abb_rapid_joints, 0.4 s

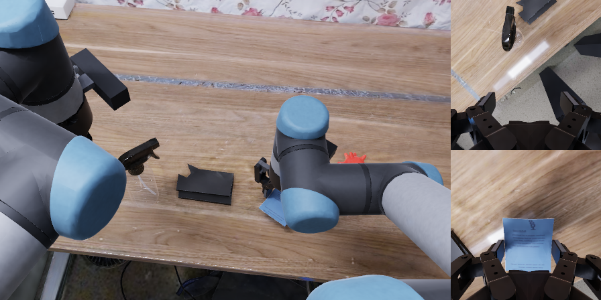R joints -173 -81 126 -136 -90 39, 427 -66 56, 1 0 -100, -53 -84 0, 62. L joints -204 -116 116 -90 -89 17, 334 252 302, 2 2 -100, -66 -75 -2, 85. Camera 13 8 877, 54 5 -84, 10 -99 0
T_ROB_R: MoveAbsJ [-173.4,-80.6,126.3,-136.1,-90.2,38.9], vmax, fine, tool0;
T_ROB_R: g_MoveTo 62.4;
T_ROB_L: MoveAbsJ [-203.9,-116.5,116.0,-90.0,-88.9,17.1], vmax, fine, tool0;
T_ROB_L: g_MoveTo 85.0;

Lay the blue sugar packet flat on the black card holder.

T_ROB_R: MoveAbsJ [-157.9,-67.9,110.0,-132.0,-90.0,61.3], vmax, fine, tool0;
T_ROB_R: g_MoveTo 61.9;
